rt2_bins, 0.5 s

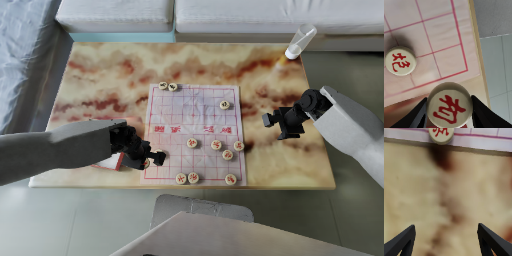R 468 -225 139, -8 13 -99, 97 23 -4, 67. L 275 270 98, -17 -11 -98, -98 12 16, 45. Base. Head 8 68. Camera 154 66 822, 37 5 -93, 15 -99 0

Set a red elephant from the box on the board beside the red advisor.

0 128 128 128 128 128 128 62 111 91 121 113 118 115 142 128 128 128 128 128
